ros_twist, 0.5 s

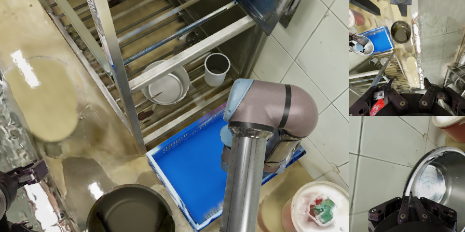R 522 -513 379, 27 -81 -52, -26 46 -85, 4. L 381 284 984, 49 2 -87, -3 100 0, 87. Camera 142 26 1682, 34 -11 -93, -30 -95 0

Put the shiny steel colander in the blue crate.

right_twist: {linear: {x: 0.005, y: -0.013, z: -0.044}, angular: {x: 0.00, y: 0.00, z: 0.00}}
right_gripper: {position: 0.000}
left_twist: {linear: {x: 0.000, y: 0.000, z: 0.000}, angular: {x: 0.00, y: 0.00, z: 0.00}}
left_gripper: {position: 0.087}
